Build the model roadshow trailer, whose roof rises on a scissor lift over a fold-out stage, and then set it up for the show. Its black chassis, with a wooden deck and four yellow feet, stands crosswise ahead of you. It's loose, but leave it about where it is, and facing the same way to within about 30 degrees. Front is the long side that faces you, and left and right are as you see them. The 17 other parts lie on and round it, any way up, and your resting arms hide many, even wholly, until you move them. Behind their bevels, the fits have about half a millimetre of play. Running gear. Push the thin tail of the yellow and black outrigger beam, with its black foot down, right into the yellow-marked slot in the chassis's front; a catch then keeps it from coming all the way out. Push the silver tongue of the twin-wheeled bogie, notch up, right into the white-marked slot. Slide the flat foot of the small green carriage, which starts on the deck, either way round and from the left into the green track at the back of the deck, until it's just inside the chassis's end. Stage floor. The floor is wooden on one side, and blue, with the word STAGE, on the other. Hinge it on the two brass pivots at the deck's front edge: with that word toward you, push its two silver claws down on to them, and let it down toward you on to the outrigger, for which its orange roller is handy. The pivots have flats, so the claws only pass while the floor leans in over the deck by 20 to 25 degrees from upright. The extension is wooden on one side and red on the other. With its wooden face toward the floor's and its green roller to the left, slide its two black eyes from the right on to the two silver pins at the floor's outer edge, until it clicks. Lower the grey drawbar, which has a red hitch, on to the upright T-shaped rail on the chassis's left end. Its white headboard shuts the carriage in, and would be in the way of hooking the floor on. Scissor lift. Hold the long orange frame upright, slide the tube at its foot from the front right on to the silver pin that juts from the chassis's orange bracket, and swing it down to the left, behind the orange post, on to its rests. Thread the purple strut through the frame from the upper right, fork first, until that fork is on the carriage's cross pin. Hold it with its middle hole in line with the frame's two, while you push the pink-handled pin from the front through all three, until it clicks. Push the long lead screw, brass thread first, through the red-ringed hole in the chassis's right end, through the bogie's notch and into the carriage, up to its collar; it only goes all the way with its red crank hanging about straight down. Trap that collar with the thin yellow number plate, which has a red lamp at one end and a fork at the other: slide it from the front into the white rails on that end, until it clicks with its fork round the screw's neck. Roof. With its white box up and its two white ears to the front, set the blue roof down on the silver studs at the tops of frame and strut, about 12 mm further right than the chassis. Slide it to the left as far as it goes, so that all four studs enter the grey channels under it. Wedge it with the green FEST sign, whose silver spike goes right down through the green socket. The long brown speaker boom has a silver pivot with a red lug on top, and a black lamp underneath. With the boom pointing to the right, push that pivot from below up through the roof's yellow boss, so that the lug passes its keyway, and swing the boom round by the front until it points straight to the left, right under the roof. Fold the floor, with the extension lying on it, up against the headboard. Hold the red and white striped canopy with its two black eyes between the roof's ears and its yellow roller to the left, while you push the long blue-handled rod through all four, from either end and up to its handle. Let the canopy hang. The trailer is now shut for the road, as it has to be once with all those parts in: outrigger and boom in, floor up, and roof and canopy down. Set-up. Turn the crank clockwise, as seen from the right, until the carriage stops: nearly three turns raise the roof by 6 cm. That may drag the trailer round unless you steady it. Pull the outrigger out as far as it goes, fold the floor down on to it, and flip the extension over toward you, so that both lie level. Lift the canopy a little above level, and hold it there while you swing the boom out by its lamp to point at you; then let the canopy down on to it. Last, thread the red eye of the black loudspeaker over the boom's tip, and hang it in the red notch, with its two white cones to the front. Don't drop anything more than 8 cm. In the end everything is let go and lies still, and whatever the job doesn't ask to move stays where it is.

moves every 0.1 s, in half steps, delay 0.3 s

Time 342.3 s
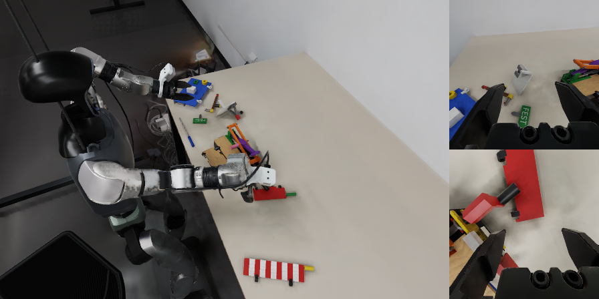C550 R524691364528596508489512401069e476649347 L474657448593533519520501402064e393619437

hold
hold
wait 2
R502504501493490497488
R504508502483478493488
R502512501478468490493
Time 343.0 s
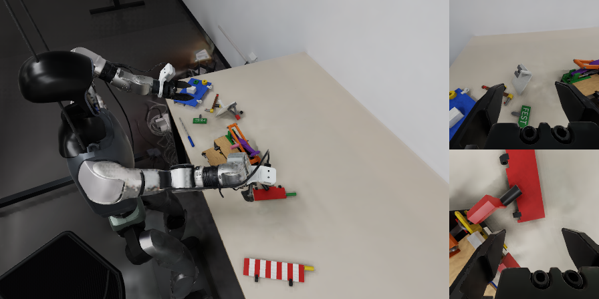C550 R525690364529595509489512401069e476649347 L474657448593533519520501402064e393619437

R502516496474466491500
R498516495483478495500
R497514492489490500500
R496510494
R499508493
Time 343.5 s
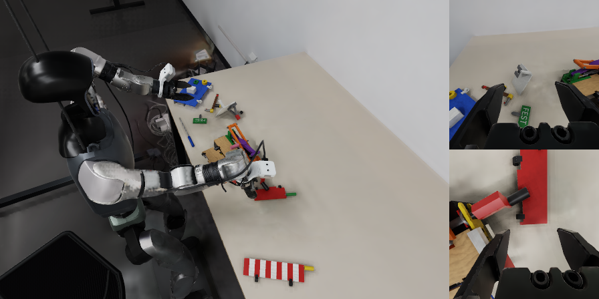C550 R526691365534594503508501400058e476648346 L474657448593533519520501402064e393619437

R498506495
R498504495
R500502496
R499504497
R499504497
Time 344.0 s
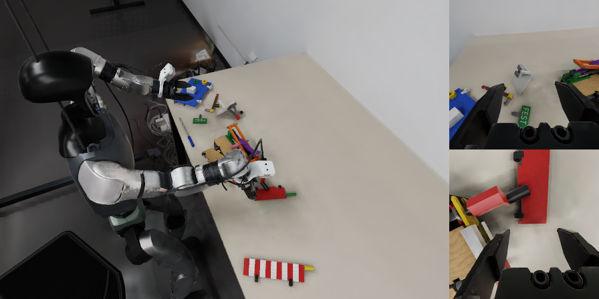C550 R525691365534594503510499400058e477648346 L474657448593533519520501402064e393619437

R499502497
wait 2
R500514500
R503522499
R504524500
R504520502
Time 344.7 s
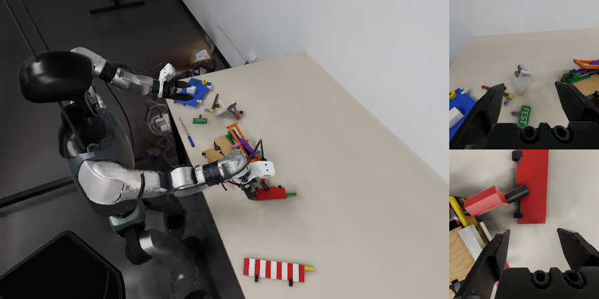C550 R525692364533594502509499400057e477648345 L474657448593533519520501402064e393619437

R501512503
R503512503
R505514504
R506516502
R507512505
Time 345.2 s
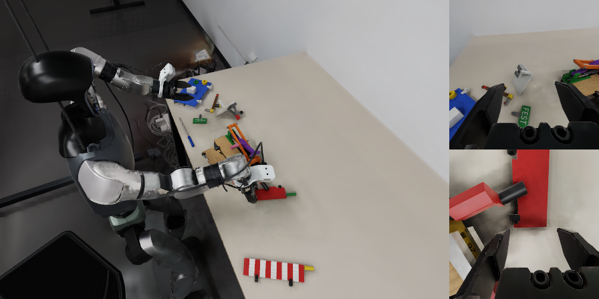C550 R526697364533594502509499400057e477649344 L474657448593533519520501402064e393619437

R505506504
R501506503
R497504501
R496506500
R496506500
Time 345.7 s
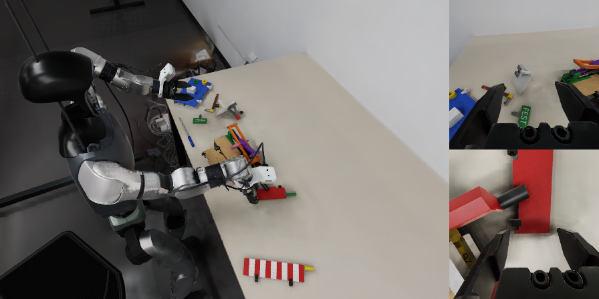C550 R527698364534594502509499400057e477648344 L474657448593533519520501402064e393619437

R496504500
R496504500
R496504500
R496504500
R496504500
R496504500
R496504500
R496504500
R496504500499500502460
R496504500499500502460
R496504498499500502460
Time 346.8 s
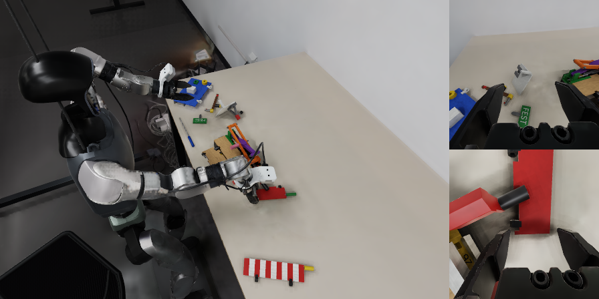C550 R528698364534594502509499400057e477648344 L474657448593533519520501402064e393619437

R497504497499500502460
R497504497499500502460
R497504497499500502460
R499504487
R502502475
